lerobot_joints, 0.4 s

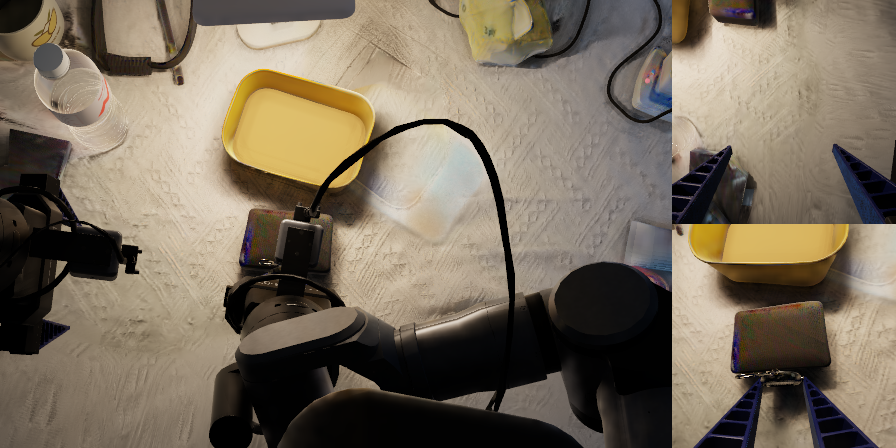R joints -71 -8 93 -101 -26 83 28, 274 105 37, 51 15 -85, 5 -99 -15, 41. L joints -24 105 -48 -128 -88 -45 -40, 230 315 129, 3 -26 -97, -99 -11 0, 102. Camera 136 25 1120, 19 3 -98, 17 -98 0
{"right_j1.pos": -71.3, "right_j2.pos": -8.4, "right_j3.pos": 93.1, "right_j4.pos": -100.5, "right_j5.pos": -25.5, "right_j6.pos": 83.3, "right_j7.pos": 28.0, "right_grip.pos": 40, "left_j1.pos": -24.4, "left_j2.pos": 105.3, "left_j3.pos": -47.5, "left_j4.pos": -128.2, "left_j5.pos": -87.8, "left_j6.pos": -44.7, "left_j7.pos": -40.2, "left_grip.pos": 99}

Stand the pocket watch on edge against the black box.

{"right_j1.pos": -70.5, "right_j2.pos": -8.0, "right_j3.pos": 93.9, "right_j4.pos": -98.7, "right_j5.pos": -24.8, "right_j6.pos": 81.6, "right_j7.pos": 28.1, "right_grip.pos": 35, "left_j1.pos": -24.4, "left_j2.pos": 105.3, "left_j3.pos": -47.5, "left_j4.pos": -128.2, "left_j5.pos": -87.8, "left_j6.pos": -44.7, "left_j7.pos": -40.2, "left_grip.pos": 100}
